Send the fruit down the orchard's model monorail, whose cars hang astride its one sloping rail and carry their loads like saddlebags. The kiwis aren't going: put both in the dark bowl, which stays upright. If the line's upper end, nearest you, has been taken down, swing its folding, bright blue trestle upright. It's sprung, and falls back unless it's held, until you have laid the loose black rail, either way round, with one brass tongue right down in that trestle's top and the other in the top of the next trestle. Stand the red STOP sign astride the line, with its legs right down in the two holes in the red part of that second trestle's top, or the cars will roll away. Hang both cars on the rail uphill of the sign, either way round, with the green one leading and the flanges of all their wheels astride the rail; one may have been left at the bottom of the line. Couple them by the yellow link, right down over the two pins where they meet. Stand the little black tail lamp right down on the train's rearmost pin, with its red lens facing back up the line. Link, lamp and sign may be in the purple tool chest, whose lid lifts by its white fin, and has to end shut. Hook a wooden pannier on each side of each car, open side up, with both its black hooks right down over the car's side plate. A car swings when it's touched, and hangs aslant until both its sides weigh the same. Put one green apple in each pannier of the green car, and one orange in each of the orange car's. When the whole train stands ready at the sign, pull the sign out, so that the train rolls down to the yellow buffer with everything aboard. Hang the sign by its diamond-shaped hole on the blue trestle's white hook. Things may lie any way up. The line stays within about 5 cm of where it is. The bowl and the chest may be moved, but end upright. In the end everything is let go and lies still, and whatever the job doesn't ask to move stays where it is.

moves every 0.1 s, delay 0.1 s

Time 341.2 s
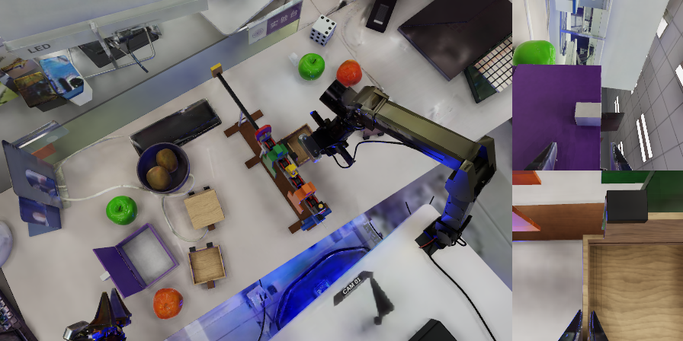C576 R543745320462587470445505584003 L414733233489496599490401495039

L498495500
L498495500
L498495500
L498495500
L498495500
L498496500
L499497500
L499497500
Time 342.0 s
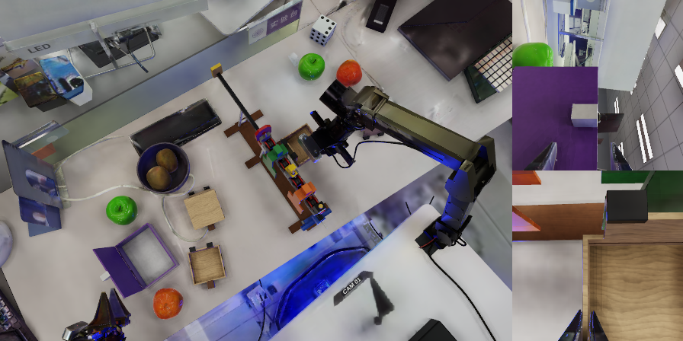C576 R543745320462587470445505584003 L414733233488495599491401494039

L499498500
L500498500
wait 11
R498500499499499500498
R497501499
R495501496
R495501494
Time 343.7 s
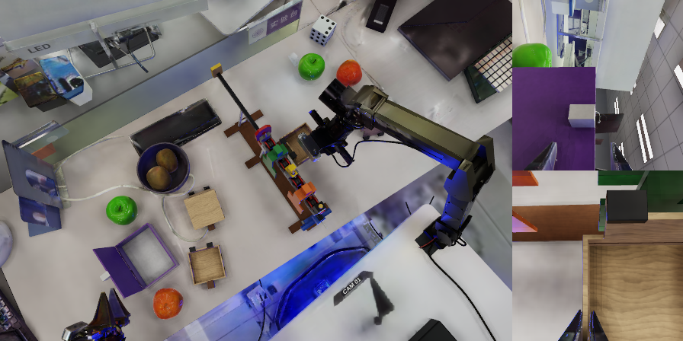C576 R542745320461587470445504583003 L414732233487495599492401494039

R495501494
R495501495
R494502495
R494501495
R496504497
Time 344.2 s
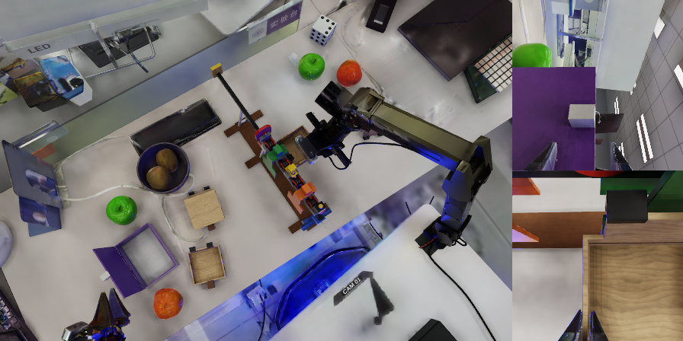C576 R540745318462587469444505583003 L414732233488495599492401494039

R498507499
R499507499
R500507498
R500508498
R500507499
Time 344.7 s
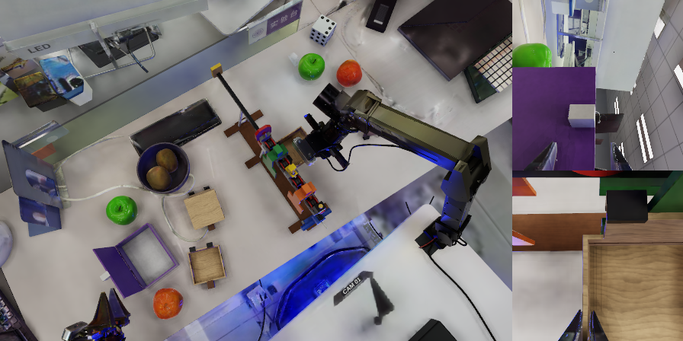C576 R540747318461587469444505583003 L414732233488495599492401494039

R500507499
R500508499
R500507499
R500504499
R500502499
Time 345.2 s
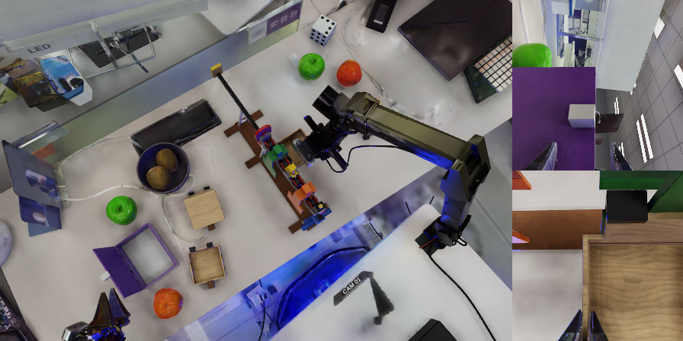C576 R540749318461587469444505583003 L414732233488495599492401494039

R501502498
R501502498
R500502499
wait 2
L498499508501500499500
L497499515
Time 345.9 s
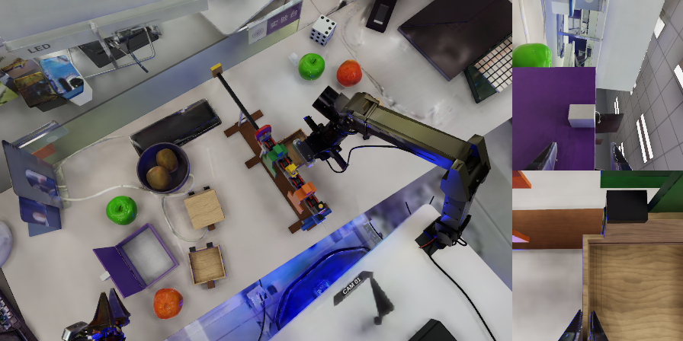C576 R540749318462587469445505583003 L414732233487494599492401493039

L496500516
L497502509
L497501506500499499500
L497501507
L498501509
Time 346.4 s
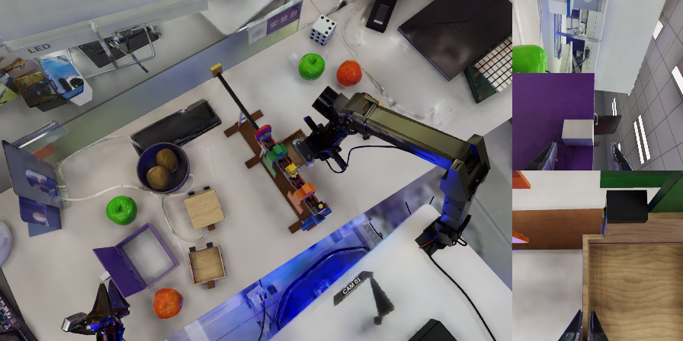C576 R540750318462587469445505583003 L413732239487494599490401492039

L498500507
L498500506
L498500507
L498499507
L498500505
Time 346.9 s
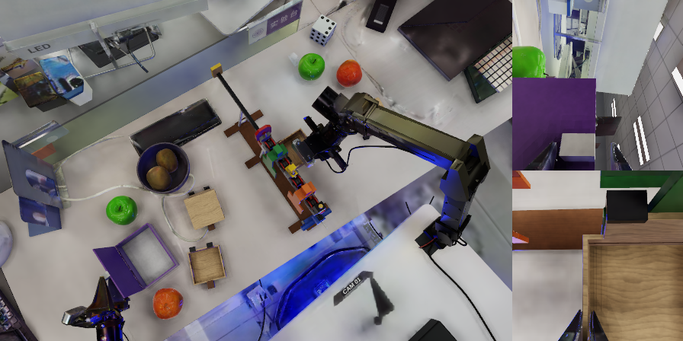C576 R540750318462587469445505583003 L413732242487494599489401492039

L499500502
L499500500500500500494
L500500500500500500494
L500500500500500500488
L500500500500500500488
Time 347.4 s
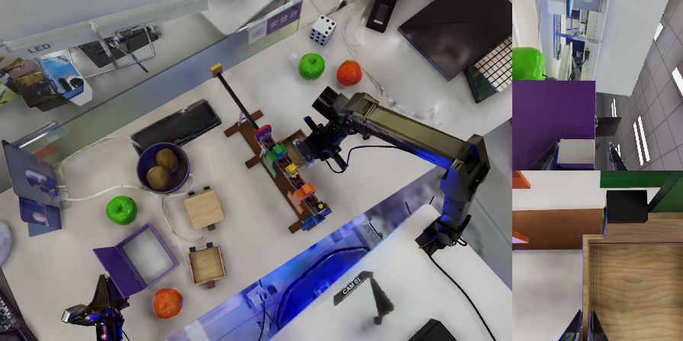C576 R540750318462587469445505583003 L412732243487494599490401492032

L500500500500500500488
L500500500500500500488
L500500500500500500488
L500500500500500500494
L500500500500500500494
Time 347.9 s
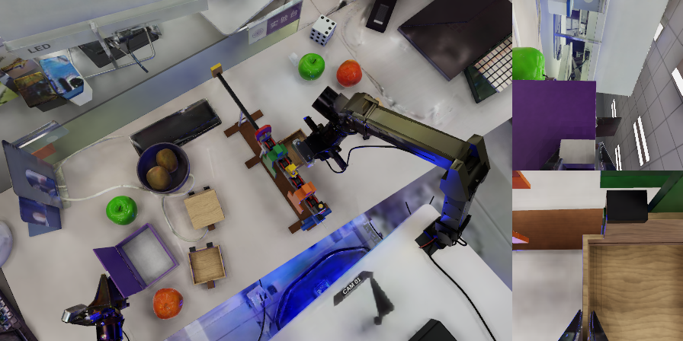C576 R540750318462587469445505583003 L412732243487494599489401492022

L499500500500500500494
L500500500500500500504
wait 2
R500500500500500500515 L503499503497500505500
R500500500500500500515 L507498506493500510500
R500500500500500500511 L511498509489500515500
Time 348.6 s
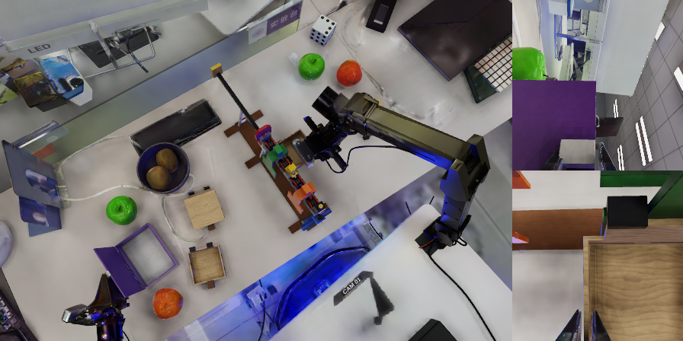C576 R540750318462587469445505583011 L413732244487496599492400495022

L513499511487501517500
R506488504 L513500511487501518500
R511477508 L513502511487500518500
R519479509501507501500 L513504510487500518500
R523486509501513503500 L514504510486501519500
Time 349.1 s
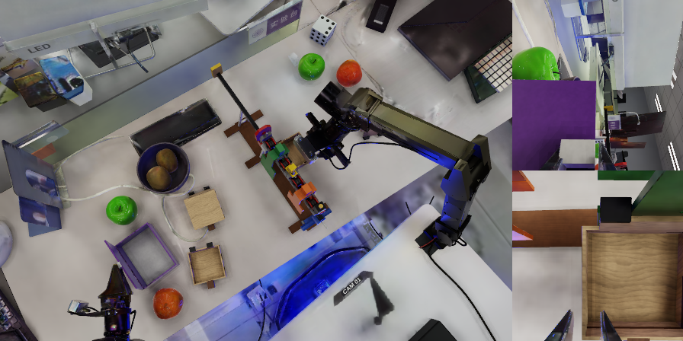C576 R542745320461587470446505584016 L419731248486511598517402514022

R521496508502518505500 L513505510486501519500
R518501509503521506500 L513506510487501518500
R516503510503522506500 L513507509487501518500
R516504512504522506500 L513508509487501518500
R516505512504523506500 L512509509487501518500
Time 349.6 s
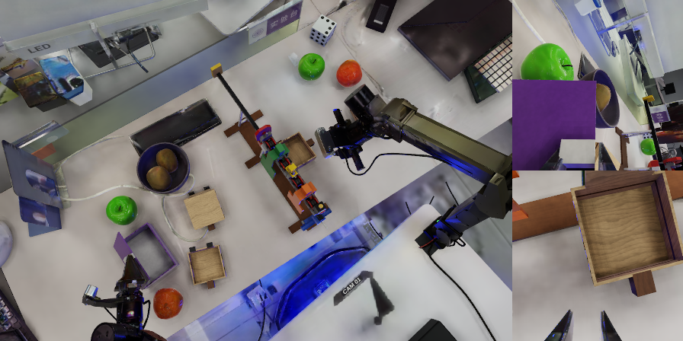C576 R551744322448584485471500596016 L425733253481527594543416533022

R516505512504523506500 L511510509487501518500
R516505513504523506508 L511511508487500517500
R517505513504523506508 L510511508487500517500
R517504513505523506514 L509512507487500517500
R517504513505523506510 L509513507486501518500
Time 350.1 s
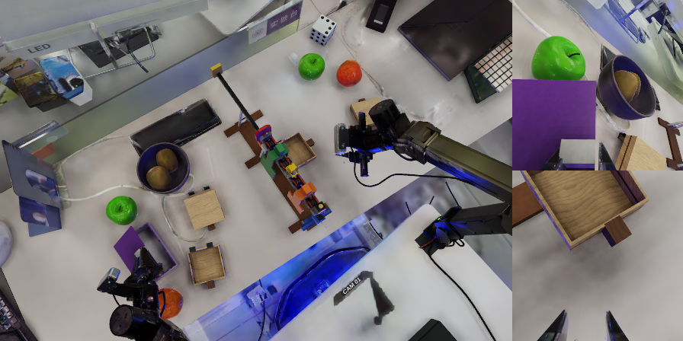C576 R560748324440580507505495600026 L431738257471540587563439548022

R518504514504524506515 L508514506486501518500
R518504514504524506510 L507514505487501518500
R518503514504524506515 L506515505487501517500
R519503513505524506510 L505515505487500517500
R519503513505524506515 L504516504487500518500
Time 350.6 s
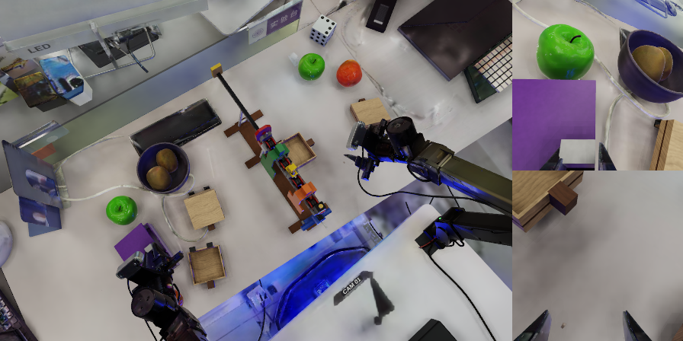C576 R568751327441574532539492592049 L435744260460548578575469558022

R519503513505524506510 L503516503487500518500
R519503513504524507515 L501514503489501516500
R520503513504524507510 L500513502490501514500
R520502512505524506514 L499507501494501509500
R520502512505524506510 L499503501497501504500
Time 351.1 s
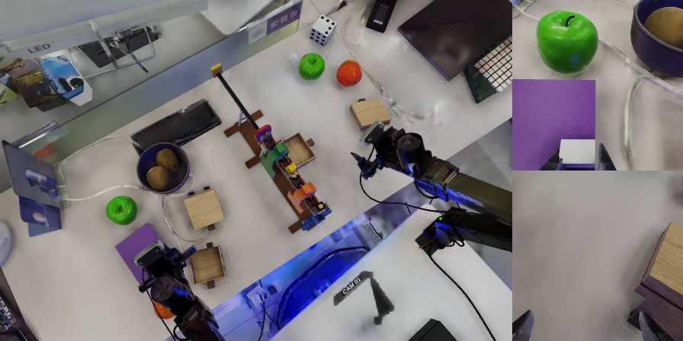C576 R577754330450568554569493572072 L437751261449551569580498560022

R521502512505524507506
R521502512505523507500
R514499510504516505500
R512498509504514504500
R512500507504514503500
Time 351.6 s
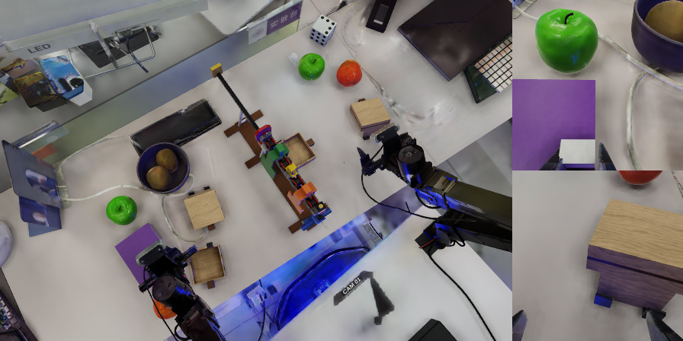C576 R584757333463562569587497550079 L437752261448551569580500560022

R514501507503514503500
R512499507503512503500
R510499506503511503500
R510500506503511502500
R511500506503511502500
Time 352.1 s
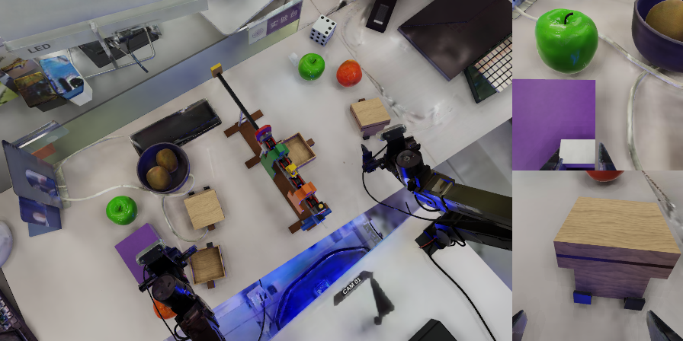C576 R588758335472559575593500535079 L436752261448551569580501560022

R511499505503511502500
R508498504503507501500
R505498504503504501500
R504498503502503500500
R503498503502503500500
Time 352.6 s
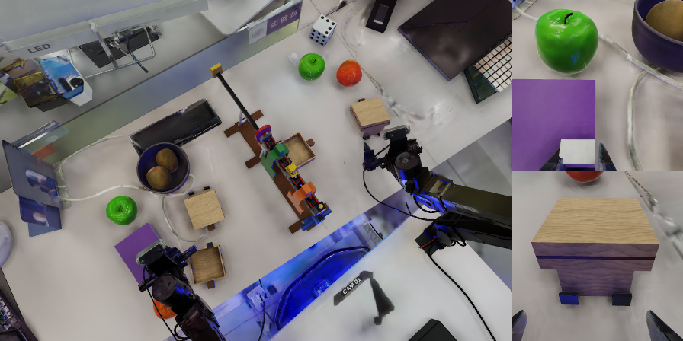C576 R590759335477558578596501528079 L436752261448551569580501560022

R504498503502503500500
R504497503502503500500
R503497503502502500500
R503497503502502499500
R503497503502502499500
R504498503502502499500
R504498503502502499500
R504498503502502499500
R503498503502502500500
R503498503502502500500
R503498502
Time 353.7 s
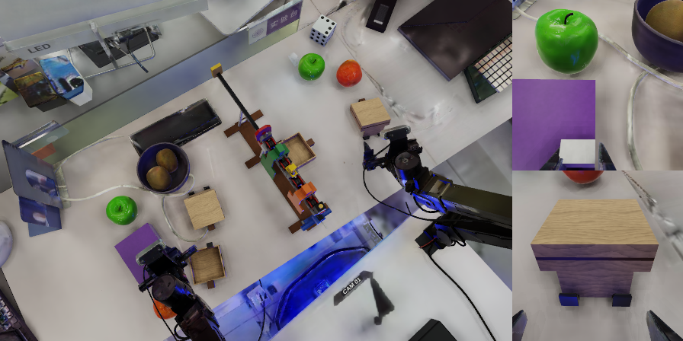C576 R590758335477557579596502527079 L436752261448551569580501560022

R503498502
R503499502
R503499502
R503499502
R503498502
R503498502
R503498502
R503499502
R503499502
R502499502
R502499501
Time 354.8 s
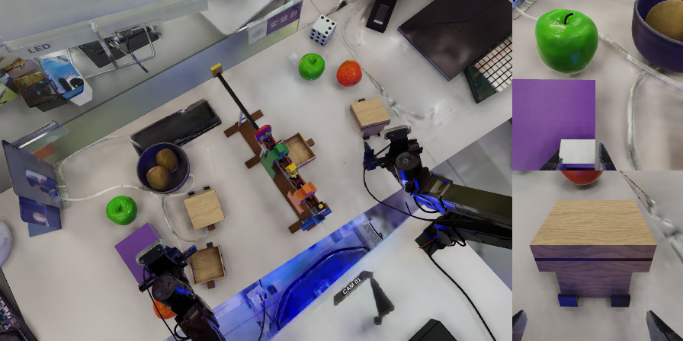C576 R590758335477557579596502527079 L436752261448551569580501560022

R500504511 L500499500500500500516
R498510520502502499500 L500499500500500500516
R495509522 L500501500500499500511
R493505520 L502504499
R494503516 L508499490
